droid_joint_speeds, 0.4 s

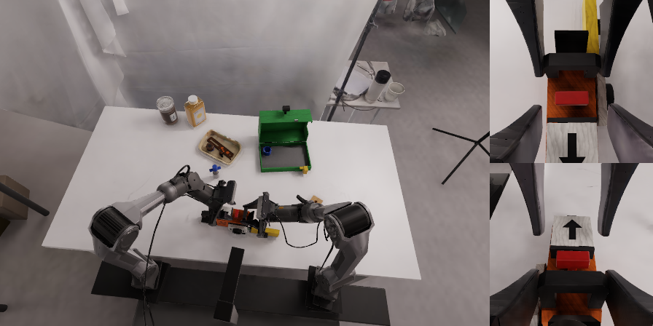R joints 42 102 -27 -70 -53 23, 202 -19 101, 9 89 -45, 99 -11 0, 52. L joints -33 89 -51 -46 49 93, 205 37 123, -7 -57 -82, -99 11 0, 50. Camera -150 -30 1059, 51 2 -86, 6 -100 1

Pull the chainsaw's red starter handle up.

[0.00, 0.00, 0.00, 0.00, 0.00, 0.00, 0.89, -0.13, 0.18, 0.04, -0.16, -0.24, 0.11, 0.50]
